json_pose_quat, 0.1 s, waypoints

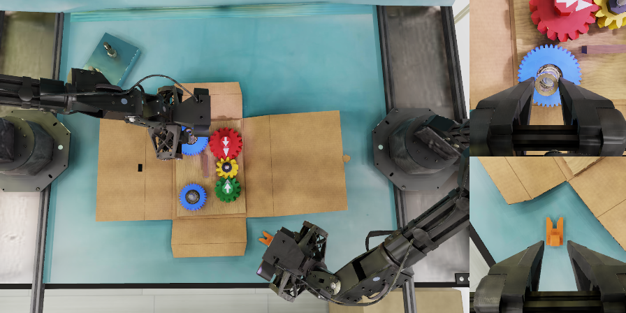R -227 -129 67, 24 39 -89, 86 -51 1, 24. L 33 77 74, 1 -34 -94, -100 -1 -1, 24. Camera -160 -29 823, 18 0 -98, 0 -100 0
{"right": {"position": [-0.227, -0.129, 0.067], "rotation": [0.113, -0.844, -0.481, -0.208], "gripper": 0.024}, "left": {"position": [0.033, 0.077, 0.074], "rotation": [0.118, 0.700, -0.693, 0.126], "gripper": 0.024}}

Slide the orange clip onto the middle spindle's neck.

{"right": {"position": [-0.223, -0.129, 0.056], "rotation": [0.110, -0.845, -0.478, -0.212], "gripper": 0.025}, "left": {"position": [0.034, 0.077, 0.075], "rotation": [0.119, 0.700, -0.693, 0.126], "gripper": 0.000}}
